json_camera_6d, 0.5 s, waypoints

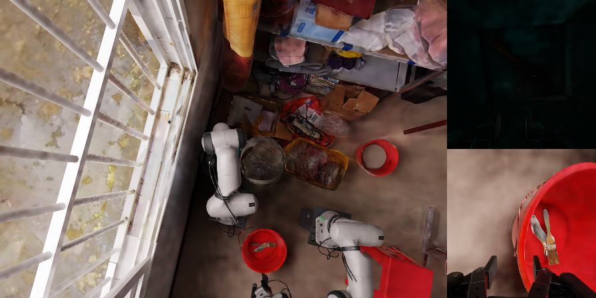R 267 873 1854, 0 -21 98, 9 -97 -21, 50. L -38 -17 2010, -5 7 100, -24 97 -8, 35. Camera 2176, -1 -10 -100
{"right": {"position": [0.267, 0.873, 1.854], "rotation": [-0.996, -0.085, -0.015, 0.086, -0.973, -0.214], "gripper": 0.050}, "left": {"position": [-0.038, -0.017, 2.010], "rotation": [0.970, 0.241, 0.032, -0.238, 0.968, -0.081], "gripper": 0.035}}

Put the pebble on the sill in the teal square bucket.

{"right": {"position": [0.269, 0.878, 1.802], "rotation": [-0.996, -0.089, -0.001, 0.086, -0.966, -0.242], "gripper": 0.050}, "left": {"position": [-0.039, -0.019, 1.901], "rotation": [0.967, 0.250, 0.039, -0.246, 0.965, -0.090], "gripper": 0.036}}
